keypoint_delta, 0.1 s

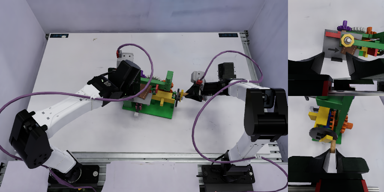R 175 874 489, -89 41 18, 16 -10 98, 16. L -88 778 476, 7 70 71, 100 -1 -10, 72. Camera 955, -2 88 48, 100 2 0

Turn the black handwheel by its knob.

R500493500502496517497499486 L500500500504500500495500501
